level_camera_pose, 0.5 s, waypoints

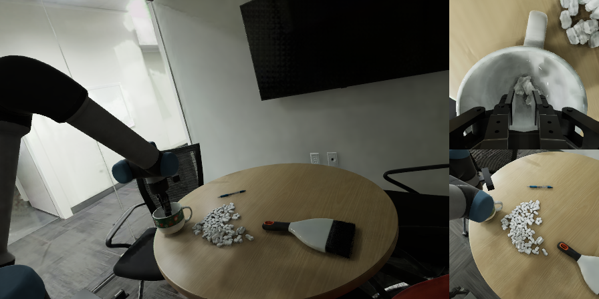R -341 456 881, 0 100 0, 46 0 -89, 20. Camera 529, -6 27 96, 97 23 0
R415614470500600500546500411020

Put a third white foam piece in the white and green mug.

R415591471500600500546500411085
